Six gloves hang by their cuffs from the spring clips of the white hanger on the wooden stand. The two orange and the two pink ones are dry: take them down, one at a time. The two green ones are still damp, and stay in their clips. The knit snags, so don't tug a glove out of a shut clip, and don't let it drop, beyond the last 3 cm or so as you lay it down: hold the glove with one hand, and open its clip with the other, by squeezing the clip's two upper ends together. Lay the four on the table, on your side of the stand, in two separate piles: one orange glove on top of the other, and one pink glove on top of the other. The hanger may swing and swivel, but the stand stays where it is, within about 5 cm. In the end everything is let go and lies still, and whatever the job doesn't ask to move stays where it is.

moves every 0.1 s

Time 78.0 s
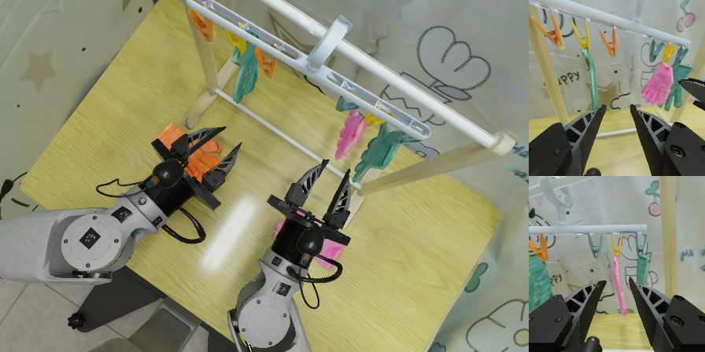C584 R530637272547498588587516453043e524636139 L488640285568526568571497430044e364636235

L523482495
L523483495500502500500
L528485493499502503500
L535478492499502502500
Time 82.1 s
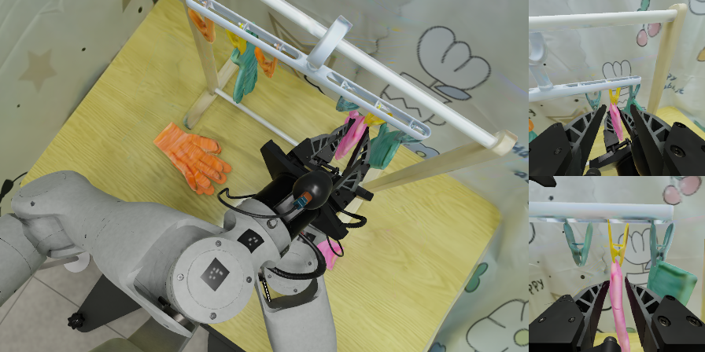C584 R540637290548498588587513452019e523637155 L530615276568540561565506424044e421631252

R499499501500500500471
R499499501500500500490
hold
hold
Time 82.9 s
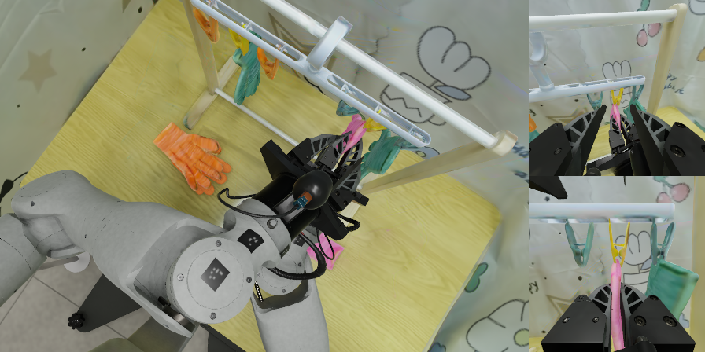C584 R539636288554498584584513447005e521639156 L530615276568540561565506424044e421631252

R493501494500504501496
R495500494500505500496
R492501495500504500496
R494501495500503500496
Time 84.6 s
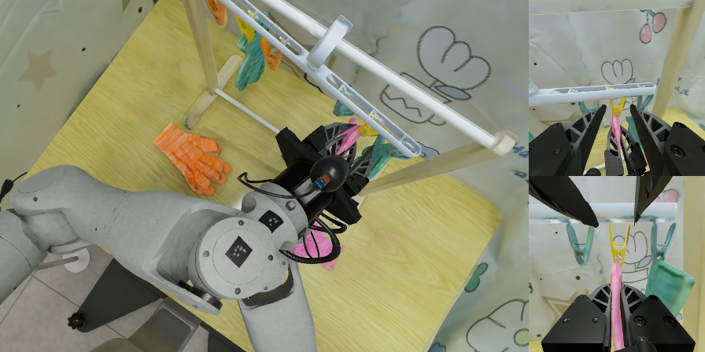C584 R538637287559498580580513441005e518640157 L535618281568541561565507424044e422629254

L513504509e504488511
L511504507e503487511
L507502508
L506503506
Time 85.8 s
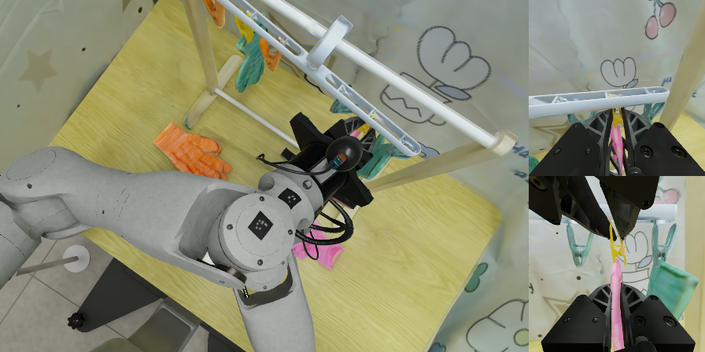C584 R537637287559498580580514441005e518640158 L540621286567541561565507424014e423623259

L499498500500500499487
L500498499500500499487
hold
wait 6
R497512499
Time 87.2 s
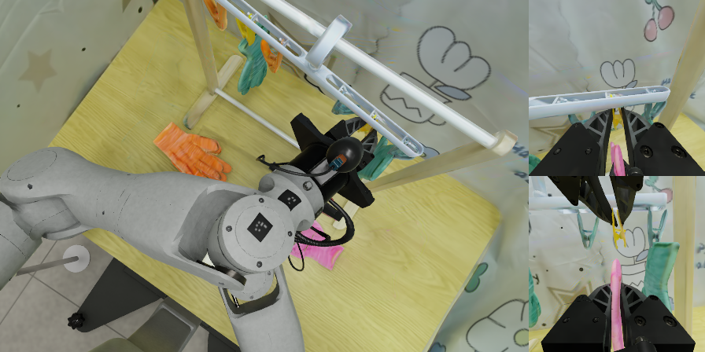C584 R532642281560498580580513441005e516642153 L540620286568540561565506424014e423623259

R484500481 L503502497
R481502484 L502502497500501501531
R475503481499499500496 L501502498500501501531
R471506480499497501496 L501502498500500501523
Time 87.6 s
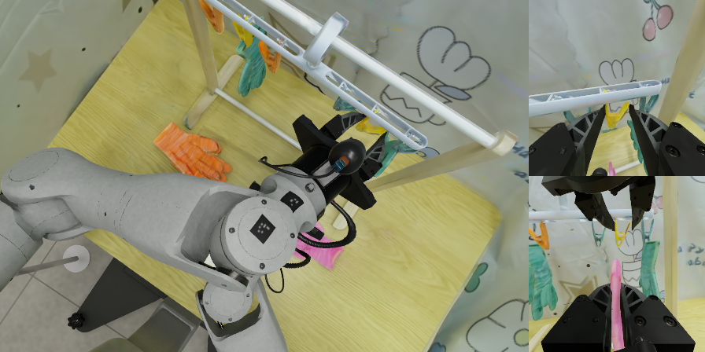C584 R523643273559498581580513442005e515643147 L541620285568541561565506424041e423623259

R470508488499494502496 L493496493500500500505
R467512495498491502496 L486492486e494501502
R465512497497490502496 L482490484e492503502
R466513499497490502496 L482492486
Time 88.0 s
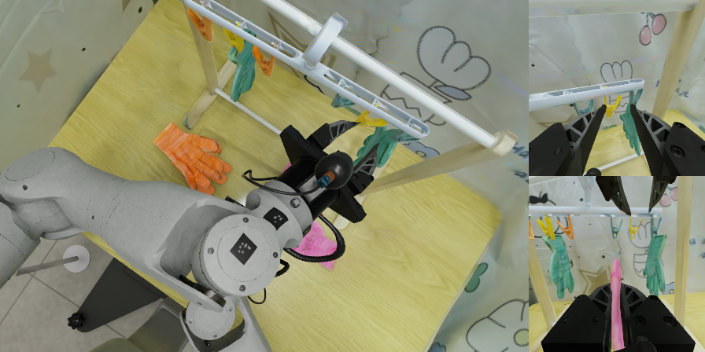C584 R510647271549502587586513451005e514643144 L535617280568540561565506424044e422624259

R465514501498490502496 L481493487
R465515502498490502496 L480493488
R478511501498494501496 L487496492
R489513496499497503496 L481499501499499500500
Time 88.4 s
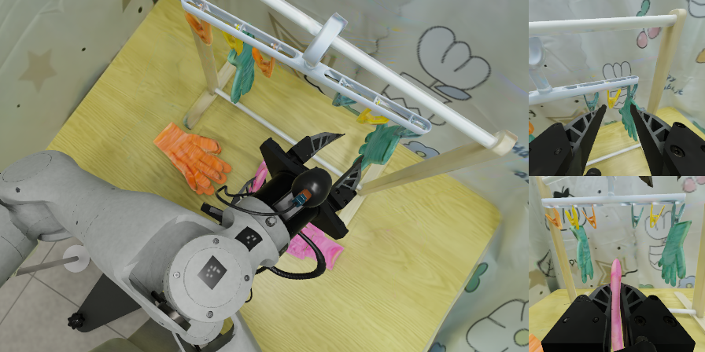C584 R499652272539505592591514460005e513643142 L529614276568540561565505424044e418626259

R493518491499497504496 L469501508499499499500
R493521489499497504496 L465501510500498498500e465502509
R506521485499500505496 L466503511e464500508
R516523480500502507496 L466503512500499499500
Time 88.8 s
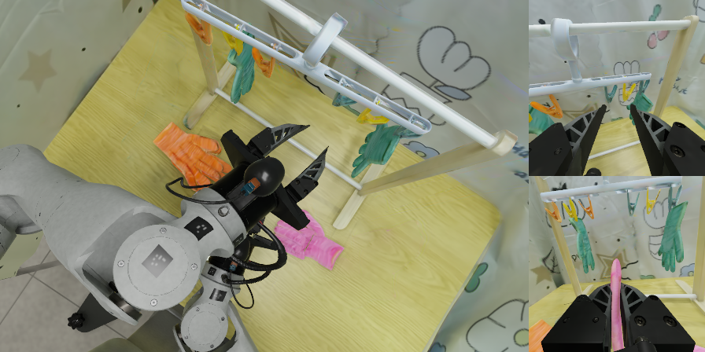C584 R499659267537508593590521462005e513642138 L516613279568539562566503425044e406627261

R522524478500503507496 L464503513499498498500
R515517485500502504496 L475503509
R515516486500503504496 L476504508
R518520482501504507496 L471503510499499499500
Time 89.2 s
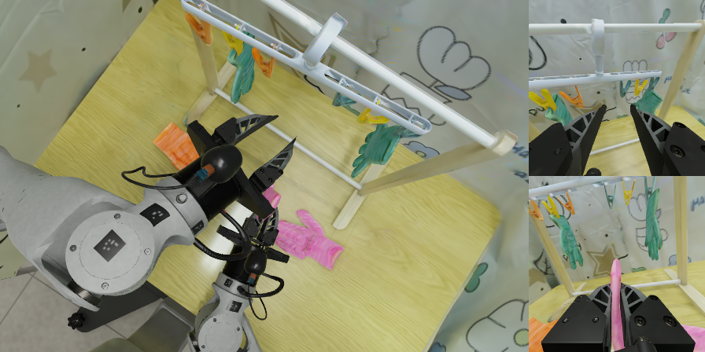C584 R506666260540511591586529459005e515640133 L505613283568538563567501426044e394626261

R521525479500505508496 L464504514
R514518485499503504496 L476504509500499500500
R514516486500503503496 L476505511502499498500
R518521482500503505496e498496487 L472505513503499496500
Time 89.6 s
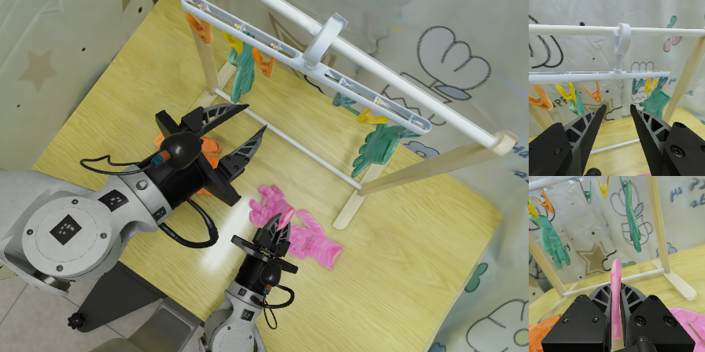C584 R512673254544513589582535455005e516638129 L495614287569534564568499427044e379623260

R521527478499504506496 L464508516504499498500
R513521483499503504496 L475507510
R516513484 L474508512503499499500
R521514480500501501496 L471506514504500496500
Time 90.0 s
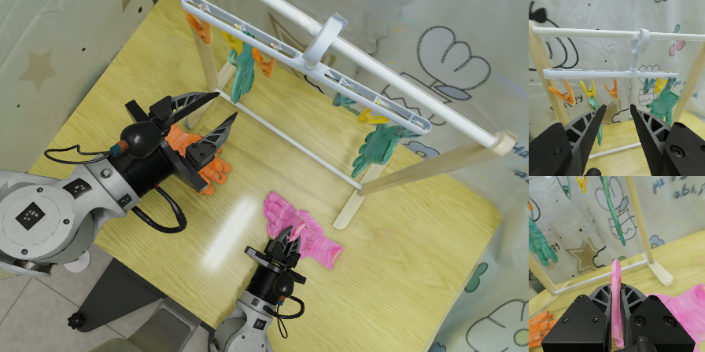C584 R519681247546515588578539452005e516636124 L485614292571527565568498426044e362616257

R526517475500502501496 L463511518504499498500
R515510484 L475510511e471477489
R515507484 L476510510503499500500e475474489
R520506480 L472508512503500497500
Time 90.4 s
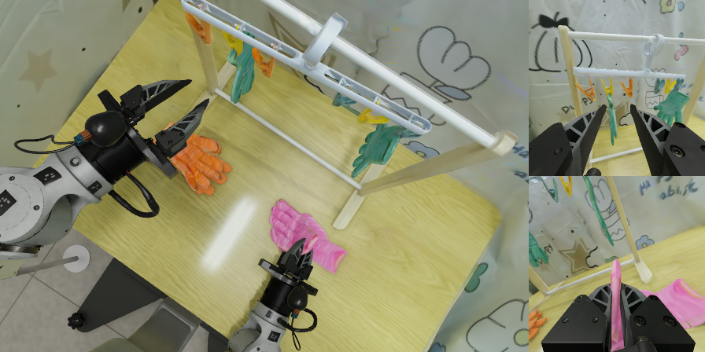C584 R526684240546515587578541452005e519632121 L475615297572519566568498427044e348604253

R526507475 L464513517504500499500
R516504484 L476511512503499501500
R508502492499500500540 L489510505501499503500
R505501495500500500540e496498492 L498503500
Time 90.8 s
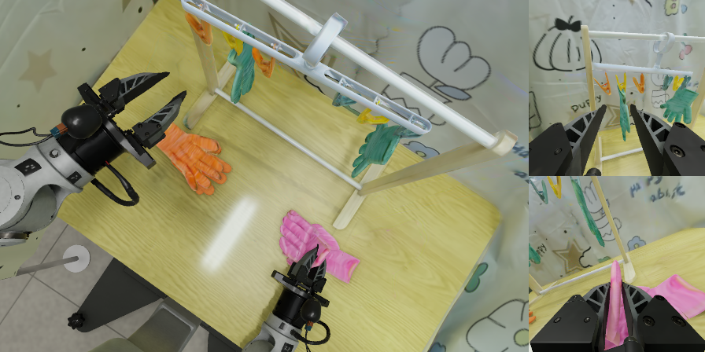C584 R532686235546516587578540451023e522628118 L467618300572517567568500427044e342590251

R506499494500500500537e495498491 L499502500
R506501493500500500518
R507500490500500500506
R508500486
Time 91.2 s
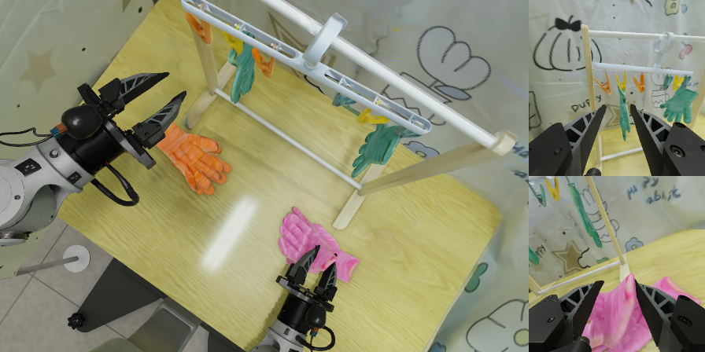C584 R534686232547516587578540451051e521626115 L467618300572517567568500427044e342590251

R508498482
R507496480
R505482486500499499500e503482485
R502468493500498497500e505479485
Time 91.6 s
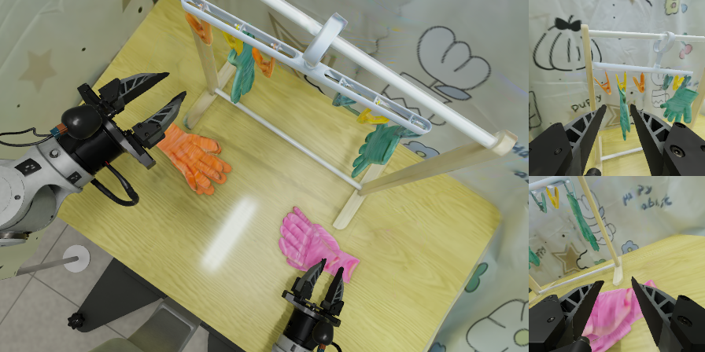C584 R537682226546516587579539452051e523620111 L467618300572517567568500427044e342590251

R500470498500499497500
R497477503499497494500
R495479508499495491500
R497480508500495491500
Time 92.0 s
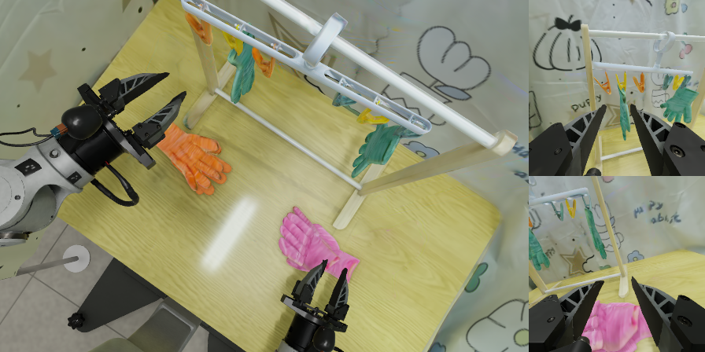C584 R535672227543512589584530455051e526615109 L467618300572517567568500427044e342590251

R499488504500497495500
R499490503500498496500
R498490504500497495500
R498490505500497495500
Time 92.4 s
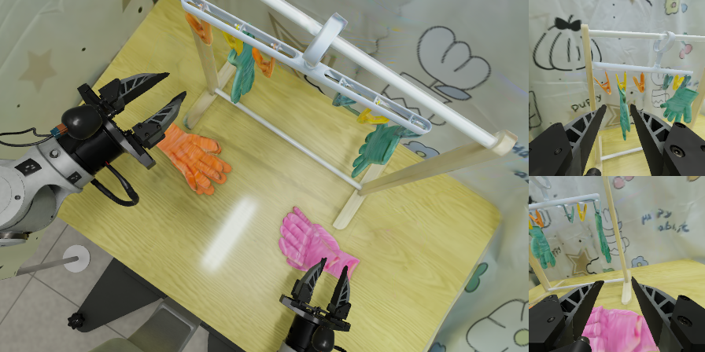C584 R535668229540509591588524459051e527614109 L467618300572517567568500427044e342590251

R499491504500498496500e499498497
R499492503500499497500e498498497
R499493502500499498500
R499494503500498498500
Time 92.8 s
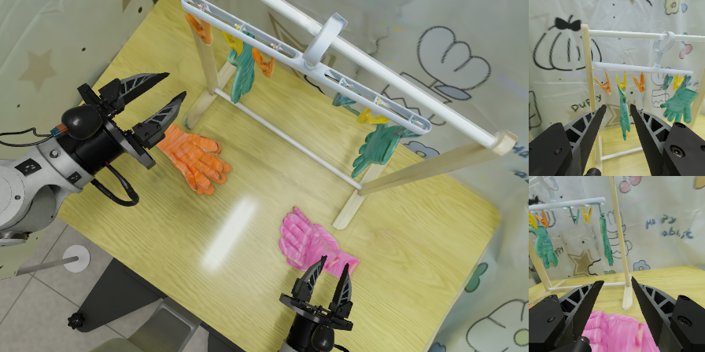C584 R534666230539508592590520460051e527613109 L467618300572517567568500427044e342590251

R499493503499498497500
R499494502500498497500
R499496501
hold
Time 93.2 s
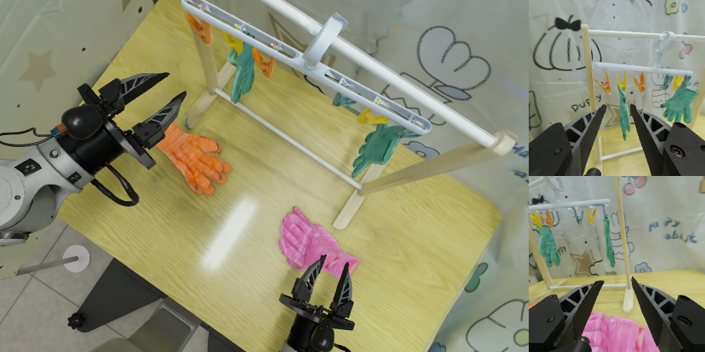C584 R534664230537507592591517462051e528612109 L467618300572517567568500427044e342590251

hold
hold
hold
hold
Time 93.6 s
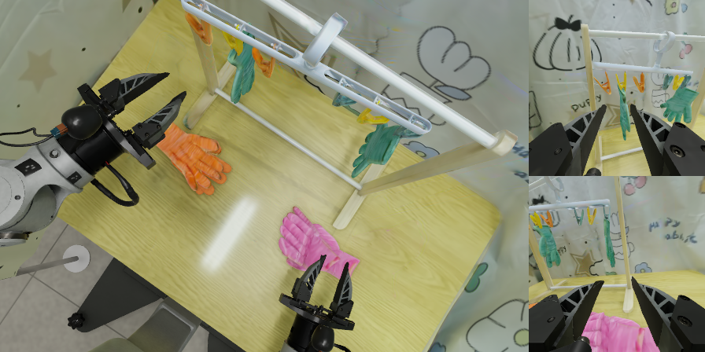C584 R534664231537507593591517462051e528612109 L467618300572517567568500427044e342590251

hold
hold
hold
hold
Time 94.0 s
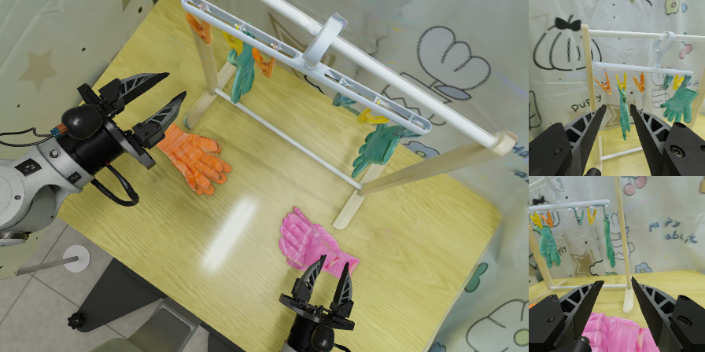C584 R534664231537507593591517462051e528612109 L467618300572517567568500427044e342590251

hold
hold
hold
hold
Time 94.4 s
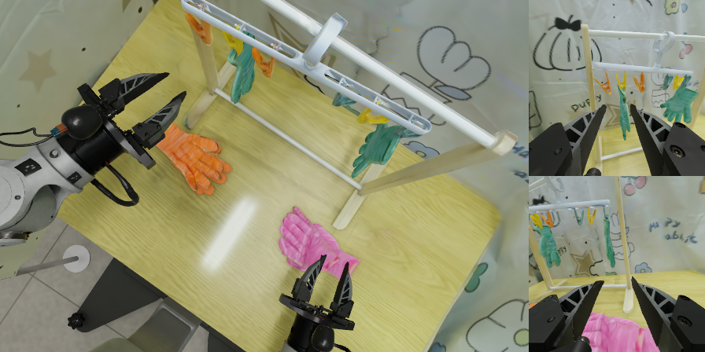C584 R534664231537507593591517462051e528612109 L467618300572517567568500427044e342590251

done
